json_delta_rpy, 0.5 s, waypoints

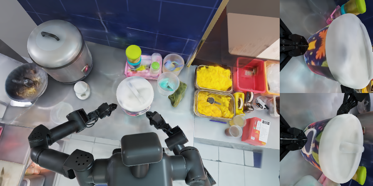R 339 -76 137, 58 46 -67, 66 -75 6, 0. L 410 166 116, 46 -58 -67, -84 -52 -13, 0. Camera 67 3 1452, 31 -2 -95, -3 -100 1

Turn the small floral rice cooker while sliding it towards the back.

{"right": {"position": {"x": 66.2, "y": -61.0, "z": -44.4}, "rotation": {"roll": -18.4, "pitch": -9.5, "yaw": 27.8}}, "left": {"position": {"x": -70.6, "y": -62.7, "z": -31.4}, "rotation": {"roll": -7.3, "pitch": 12.3, "yaw": 30.5}}}
